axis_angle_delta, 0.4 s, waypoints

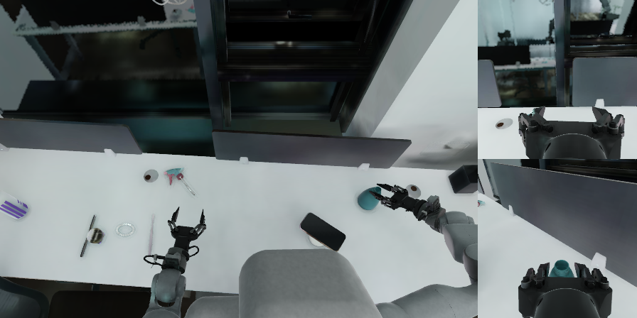R 525 -516 126, 66 56 -50, 65 -76 0, 50. L 419 216 218, 96 -12 -25, -12 -99 0, 89. Camera 22 33 1301, 49 0 -87, -2 -100 -1

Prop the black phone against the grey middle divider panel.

right position: -0.4 -0.2 0.5; rotation: -0.41 0.53 0.74 0.2; gripper: 6.5
